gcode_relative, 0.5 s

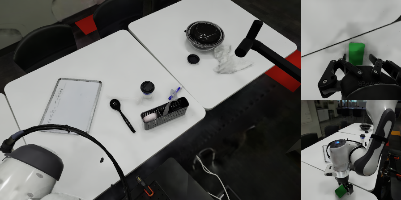R 484 324 12, -3 0 -100, -91 41 3, 87. Camera 74 -67 998, 39 -32 -86, -64 -77 0

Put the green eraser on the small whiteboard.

G91 G1 X0.1 Y-0.1 Z0.8 A0.0 B-0.2 C-0.3 S87.3
